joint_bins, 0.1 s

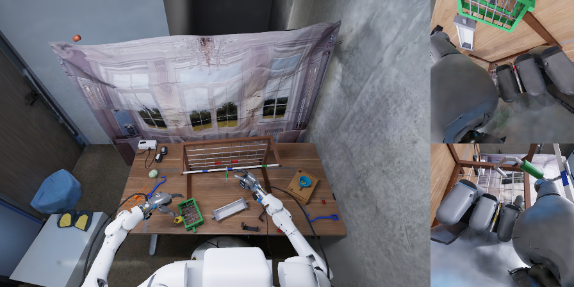R joints -58 -38 -19 -107 49 -2 10, 546 -52 279, 6 97 22, -88 -5 47, 30, tips -50 -148 230, -49 -188 233, -17 -147 130, 6 -146 128, 25 -145 122. L joints 101 66 -30 -105 1 -35 -21, 378 280 208, -7 -41 -91, 99 -15 0, 94, tips -92 114 217, -97 227 213, -37 148 124, -17 150 124, 3 154 118. Camera -89 39 1346, 63 2 -77, 0 -100 -3

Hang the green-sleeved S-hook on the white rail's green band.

129 131 125 125 124 126 121 80 128 128 128 128 128 128 128 128 128 128 128 128 128 128 128 128 128 128 128 128 128 128 255 128 128 128 128 128 128 128 128 128 128 128 128 128 128 128
